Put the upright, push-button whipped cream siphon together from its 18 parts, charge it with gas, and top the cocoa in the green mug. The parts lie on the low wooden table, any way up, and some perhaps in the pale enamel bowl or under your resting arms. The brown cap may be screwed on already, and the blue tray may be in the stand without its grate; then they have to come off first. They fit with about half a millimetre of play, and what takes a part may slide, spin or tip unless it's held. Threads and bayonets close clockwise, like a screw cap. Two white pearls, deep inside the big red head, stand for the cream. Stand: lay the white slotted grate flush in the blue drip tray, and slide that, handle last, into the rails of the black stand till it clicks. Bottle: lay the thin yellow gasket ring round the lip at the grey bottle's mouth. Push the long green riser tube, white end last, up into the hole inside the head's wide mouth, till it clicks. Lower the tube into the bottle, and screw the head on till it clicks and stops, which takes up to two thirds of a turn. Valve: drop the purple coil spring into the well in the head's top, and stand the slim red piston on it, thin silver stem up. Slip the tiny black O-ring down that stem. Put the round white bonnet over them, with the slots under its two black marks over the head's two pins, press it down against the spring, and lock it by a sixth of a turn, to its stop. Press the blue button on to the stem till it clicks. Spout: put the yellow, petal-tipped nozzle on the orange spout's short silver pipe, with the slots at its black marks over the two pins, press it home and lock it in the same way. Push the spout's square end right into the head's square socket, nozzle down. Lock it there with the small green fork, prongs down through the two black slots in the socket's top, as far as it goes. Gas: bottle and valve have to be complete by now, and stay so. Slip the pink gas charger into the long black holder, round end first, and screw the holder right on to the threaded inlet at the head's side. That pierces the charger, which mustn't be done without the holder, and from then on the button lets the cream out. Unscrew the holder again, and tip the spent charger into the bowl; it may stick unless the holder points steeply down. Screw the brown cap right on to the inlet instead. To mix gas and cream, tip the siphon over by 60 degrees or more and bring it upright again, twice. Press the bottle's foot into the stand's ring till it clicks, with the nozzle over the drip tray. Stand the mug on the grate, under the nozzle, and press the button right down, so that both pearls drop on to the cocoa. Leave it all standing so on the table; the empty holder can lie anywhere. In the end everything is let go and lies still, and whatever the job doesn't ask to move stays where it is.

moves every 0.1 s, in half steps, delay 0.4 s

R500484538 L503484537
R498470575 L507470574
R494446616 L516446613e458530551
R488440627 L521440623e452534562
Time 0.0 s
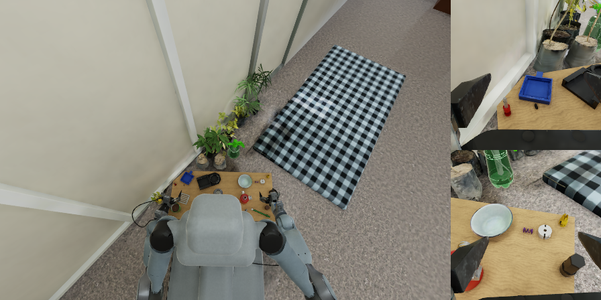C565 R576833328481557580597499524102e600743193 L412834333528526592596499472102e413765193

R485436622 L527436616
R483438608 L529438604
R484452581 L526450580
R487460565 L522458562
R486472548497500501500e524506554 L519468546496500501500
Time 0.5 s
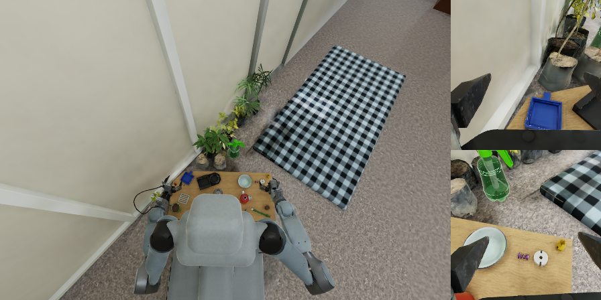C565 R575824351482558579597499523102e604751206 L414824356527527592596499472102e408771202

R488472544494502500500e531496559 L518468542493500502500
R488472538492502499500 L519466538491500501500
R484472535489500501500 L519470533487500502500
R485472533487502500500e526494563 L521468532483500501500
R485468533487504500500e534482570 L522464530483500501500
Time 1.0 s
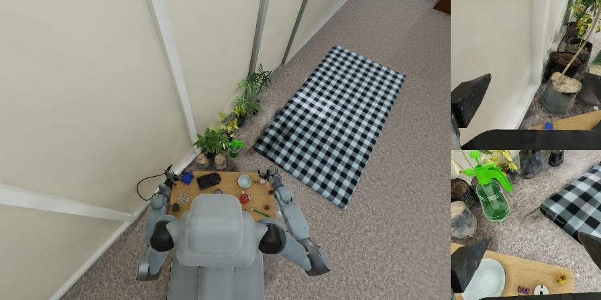C565 R572815367482560578598500522102e609757221 L419816371527530592596498472102e405777213

R481470525485502499500 L523464526480500502500
R478472522485502501500 L524464523479498501500
R482474517484504499500e556414592 L527462519480498502500e457498562
R482476511480504498500e546414591 L527466515480498502500e364436575
R483478501480504496500 L525474506477500505500
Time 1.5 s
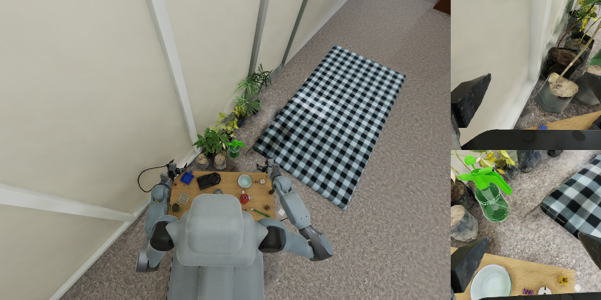C565 R569810373484569570598504519102e616753237 L422811377525547585597495474102e398778224

R482478498482504496500 L525486495474500508500e342376604
R480486485482504498500e515444557 L527486490475500506500e390390599
R483486480482504498500 L524488485475500506500
R483490474484504499500 L521486482479500506500
R484492472486504498500 L521486480480500504500e462434570
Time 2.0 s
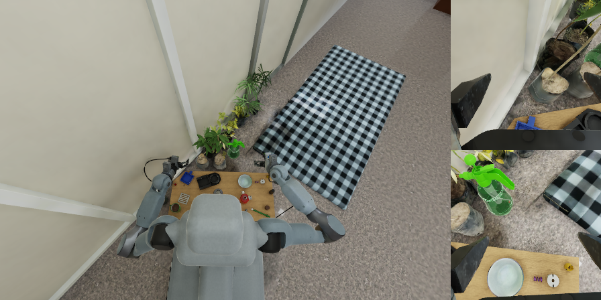C565 R564805374487581558599507513102e625738256 L428805380521564574598490480102e377766241

R486498466486504498500 L519492475477498505500e470438566
R487502464486504498500 L513492473479498506500
R486504460485504499500 L517496468482498505500
R484506453485504499500e503480509 L511498466484498505500
R486508445485504499500e504476506 L513500460482498505500e493474534
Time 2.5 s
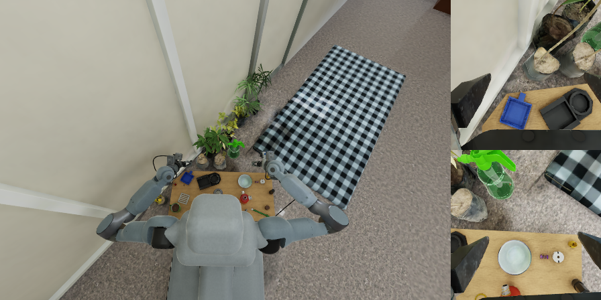C565 R561803367491589545600507506102e627730265 L432803374517580558598490485102e361748260

R490512440486504498500 L510502457480496504500e494474532
R490518421482506496500 L508504450480496504500
R486526403480506498500 L509508442479496506500
R488524414484504499500 L508516423477496507500
R491522430486504498500 L513522408473496506500e494474517
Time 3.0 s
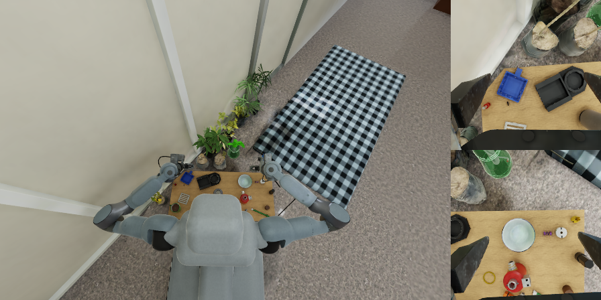C565 R558805354493594534600507501102e627727266 L435804364513589543599491491102e359741269

R497512463492502498500 L510520419478496503500e491466516
R497506484e503484503 L500516441484496505500
R499502496e503484503 L500508466491498503500
L503502490e497490503
Le497490501
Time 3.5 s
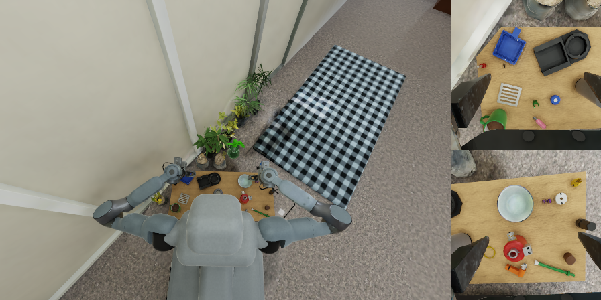C565 R556810337496598522600505495102e628725264 L437808344507597523600494497102e359738274

hold
hold
hold
R483500486500500500463
R467500472500500500463
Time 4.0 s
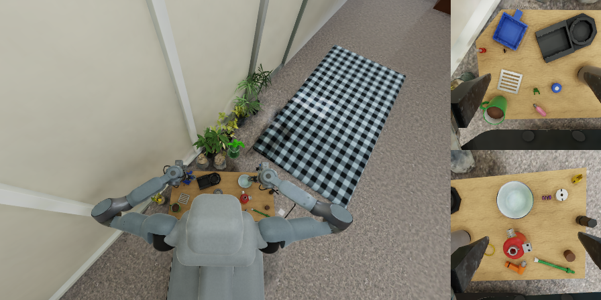C565 R556810337496598521600505496102e628724265 L437809340505598519600495498102e358736275

R457504465499498502472
R463506467499498502491
R468508469
R468510470
R466512470501494503500e499500510
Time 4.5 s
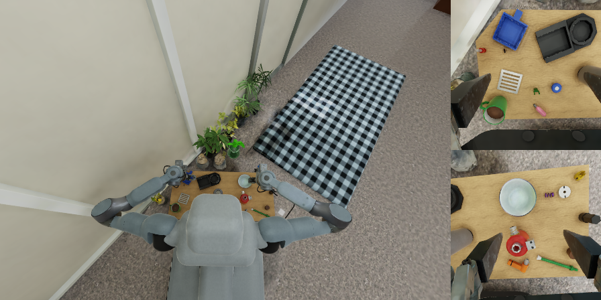C565 R551810333496597522600505495066e628725266 L437809340505598520600495498102e358736275

R466512470503488503500e501494503
R466514468507484504500
R464518467508482507500
R465524459508480507500
R466526462508478507500
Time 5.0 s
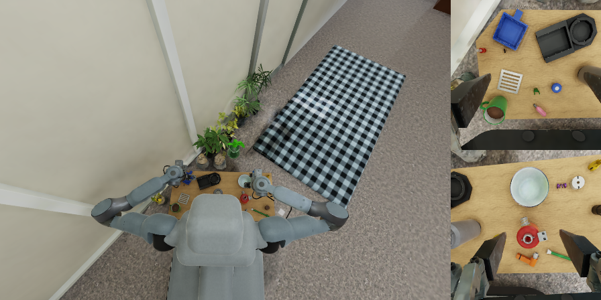C565 R543812326494597523600506499065e627727267 L437809340505598519600495498102e358736275

R469528460508480507500
R475528467509482505500
R462548456513474506500
R450566448520468509500
R447600430520464509500
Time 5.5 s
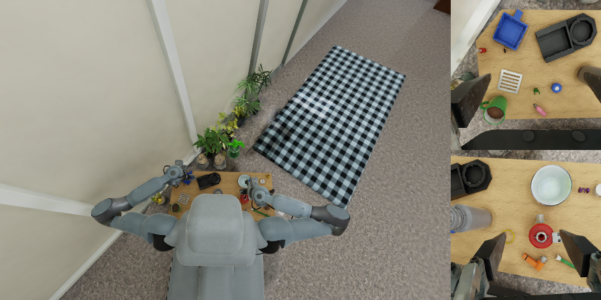C565 R535817321483593532598511518065e628726263 L437809340505598519600495498102e358736275

R449622431523462507500
R463638439522466505500
R475644448522470503500
R489636463521476501500e471574491
R495628469517480499500e468572488
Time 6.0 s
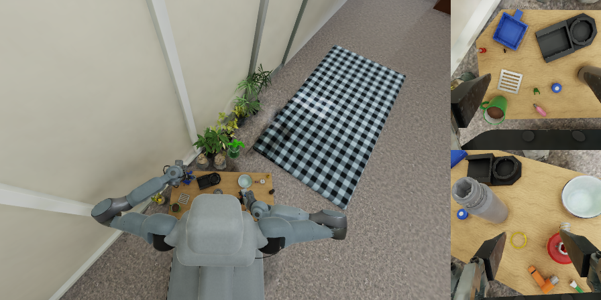C565 R522833312465582546587510548065e627732259 L437809340505598519600495498102e358736275

R502600486513486500500
R504580493511490499500
R506544496507494498500
R505520491
R501504498
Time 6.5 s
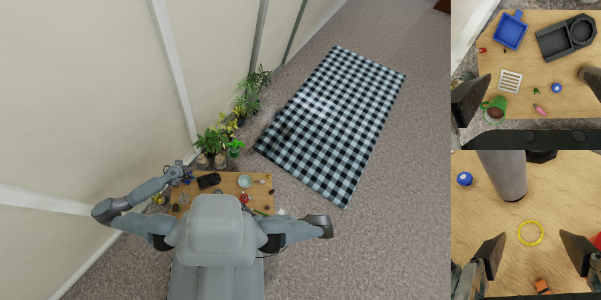C565 R516861305452571551574503567065e621747259 L437809340505598519600495498102e358736275

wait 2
R492514506
R486522512
R485524514
R490518518
R494512513
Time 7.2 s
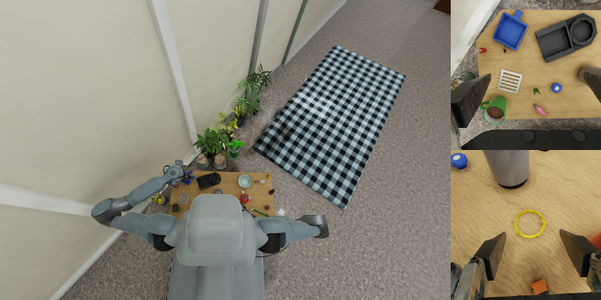C565 R516868305451570552572500569065e618752259 L437809340505598519600495498102e358736275

R496510511
R496510511
R494510513
R493510515
R493512515
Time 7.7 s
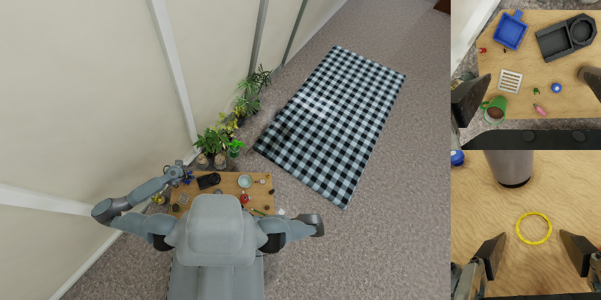C565 R513872306450570551572500569065e615756261 L437809340505598519600495498102e358736275

R498508512
R502504507500502500495
R501500504500502500495
R501500504500502500494
R501500504500500500494
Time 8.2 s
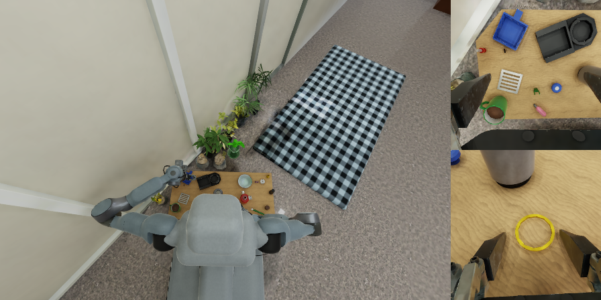C565 R511874308450570552572500569065e614758262 L437809340505598519600495498102e358736275

R501500504500500500494
R501500504500500500494
R503500505500502500494
R503500505500502500494
R503500505500502500494
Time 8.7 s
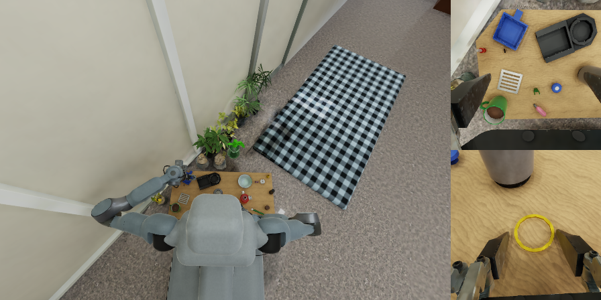C565 R511874308450570551572500569056e614759262 L437809340505598519600495498102e358736275

R503500503500500500494
R503500503500500500494
R503500505500502500495
R503500505501502498495
R503500505501502498507
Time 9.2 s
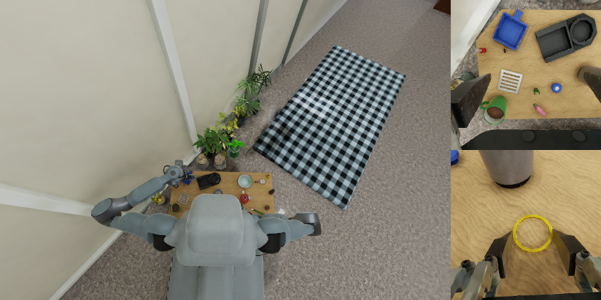C565 R511874308450570551572501569048e614759262 L437809340505598519600495498102e358736275

hold
hold
hold
hold
hold
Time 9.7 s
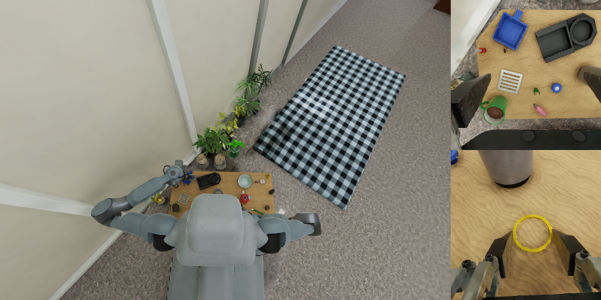C565 R511874309451570551572500569048e614759262 L437809340505598519600495498102e358736275

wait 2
R498466493499496502500 L523512487508520488500
R494434485497494503500 L545524473514540475500
R481406460491482510500 L550536449516550471500
R466396432485470514500 L555538449519554468500
R468400437485470514500 L559542443523556468500e483426461
